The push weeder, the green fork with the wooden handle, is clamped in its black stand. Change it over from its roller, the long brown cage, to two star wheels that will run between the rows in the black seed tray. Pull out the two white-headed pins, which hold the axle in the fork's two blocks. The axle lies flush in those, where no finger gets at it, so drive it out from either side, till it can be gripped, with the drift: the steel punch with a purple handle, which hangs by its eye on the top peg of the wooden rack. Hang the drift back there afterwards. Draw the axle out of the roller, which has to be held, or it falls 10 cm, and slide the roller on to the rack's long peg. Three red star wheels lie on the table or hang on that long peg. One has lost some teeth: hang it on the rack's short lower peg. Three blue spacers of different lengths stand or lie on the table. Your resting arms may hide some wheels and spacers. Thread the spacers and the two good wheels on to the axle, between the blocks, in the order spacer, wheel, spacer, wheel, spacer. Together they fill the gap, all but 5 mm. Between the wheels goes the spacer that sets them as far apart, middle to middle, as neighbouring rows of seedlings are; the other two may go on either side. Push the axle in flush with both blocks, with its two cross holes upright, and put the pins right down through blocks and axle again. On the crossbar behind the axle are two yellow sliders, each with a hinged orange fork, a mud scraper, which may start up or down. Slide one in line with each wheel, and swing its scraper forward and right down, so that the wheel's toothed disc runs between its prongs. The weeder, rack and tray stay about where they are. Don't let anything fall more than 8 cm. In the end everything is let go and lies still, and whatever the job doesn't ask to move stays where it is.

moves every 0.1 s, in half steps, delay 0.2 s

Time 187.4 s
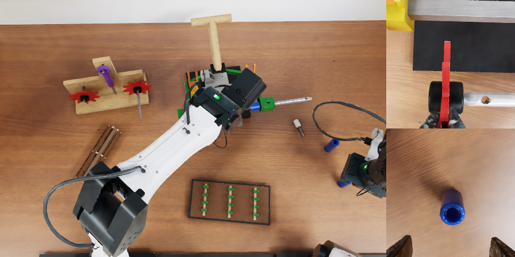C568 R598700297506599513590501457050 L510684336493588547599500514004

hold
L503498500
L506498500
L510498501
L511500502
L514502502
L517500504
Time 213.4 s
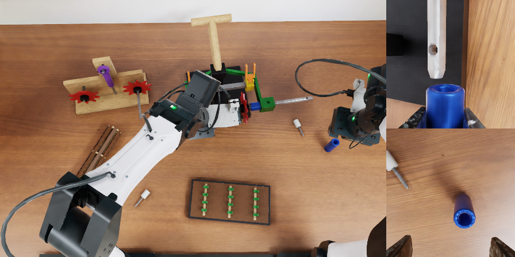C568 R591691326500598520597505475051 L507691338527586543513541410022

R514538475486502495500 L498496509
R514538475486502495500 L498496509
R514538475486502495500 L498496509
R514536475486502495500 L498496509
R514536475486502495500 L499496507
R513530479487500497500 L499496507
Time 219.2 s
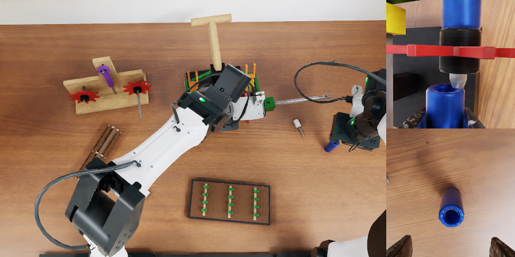C568 R593696323503599514597501475051 L521688343527584547513545412022

L508512491
L504512490
L504512490
L505512491
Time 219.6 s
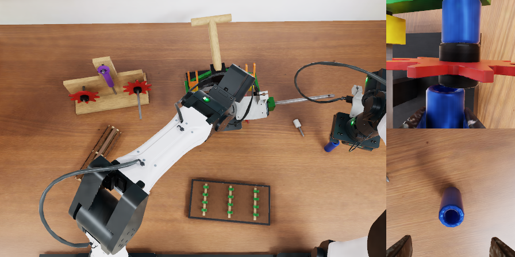C568 R593696323503599514597501475051 L523688343527584547513545412022

L504512490
L505512491
L505512491
L504512490
L504512490
L504512490
L504512490
L504512490
R500496503502504501500 L504512490
R499492504505510504500 L501510493497500503490
R498482511509518508500 L500506494
R497472516514528512500 L498504496500500506490
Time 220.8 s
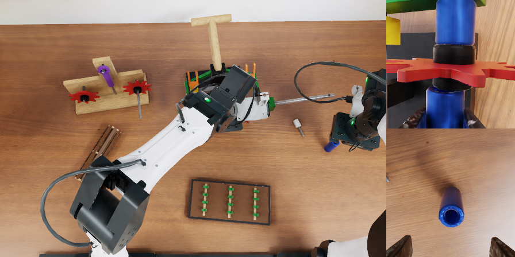C568 R593696323503599514597501474051 L523689342527585546514544411022

R497458524518538516500 L498504496
R495448530524544521500 L497502497502500507490
R494440534528548522493
R491436535530550523493
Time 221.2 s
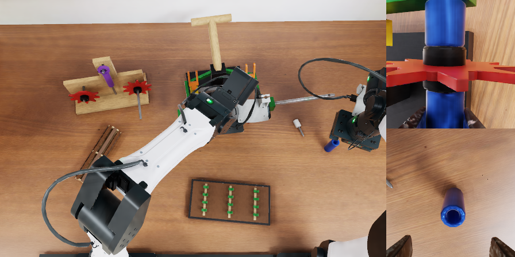C568 R593695324501599515593505463051 L523689341526585546513544411022

R493432539533550523494
R494432540533550523500
R493434539530550523500
R491436537530550523500
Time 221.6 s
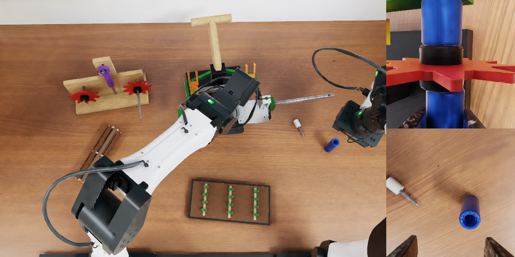C568 R592689327497597525581517444043 L523689341524585546512544411022

R490442539531552525500
R486446538530552526500
R478452534527548526500
R475460529525546527500
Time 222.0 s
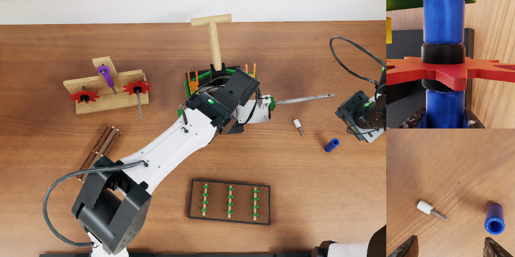C568 R592684333497593536563530428042 L523689341524585546512545411022

R471464528523544528500
R472470523522546530500
R476478522520546528500
R477482520519546527500
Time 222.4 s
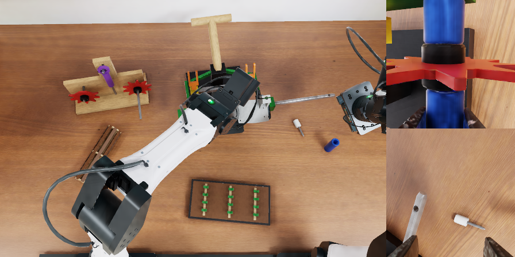C568 R591679339498588548541544420042 L523689341524585546512545411022

R482484511514534520500
R491490508511524515500
R495494509511518509500
R495498509508514507500
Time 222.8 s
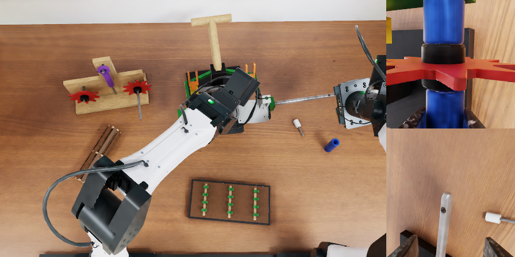C568 R588678343498584554520554418042 L523689341524585546512545411022

R495500506506512505500
R496504507505508504500
R496512507503506503500
R496514505
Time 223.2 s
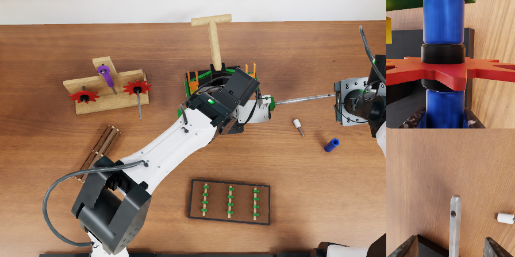C568 R587678345499582557513557419042 L523689341524585546512545411022

R496516502
R497514500
R497512500
R496510499
